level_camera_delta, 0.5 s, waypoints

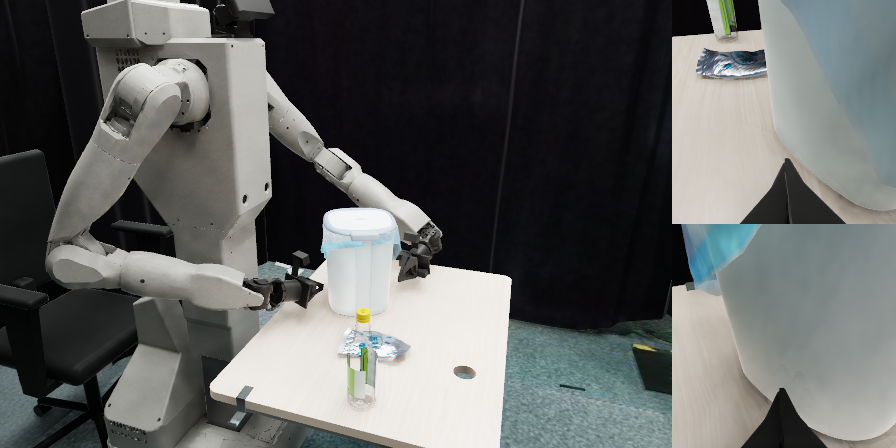R -44 640 1238, 71 24 66, 68 0 -74, 0. L 187 644 1305, -56 24 -79, -82 0 58, 0. Camera 698, 0 34 94, 100 0 0

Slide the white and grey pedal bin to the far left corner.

R509500496500500500500 L468497499499495500500
